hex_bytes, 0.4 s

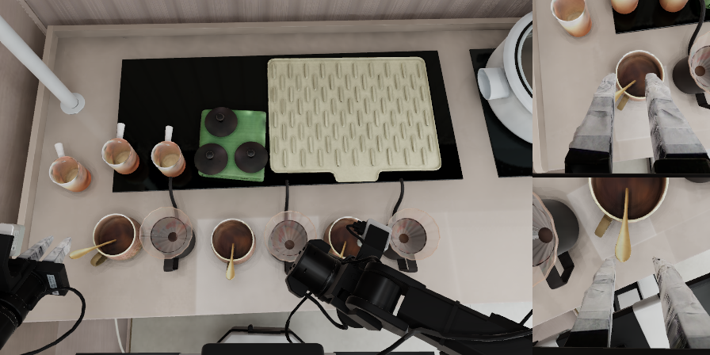R 155 714 56, 14 93 33, 90 1 -43, 33. L -323 630 86, 7 68 73, 100 0 -9, 24. Camera 853, 1 95 30, 100 -1 0

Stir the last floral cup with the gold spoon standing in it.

9C89E573E9179A063DA8C800800800800800800BF7
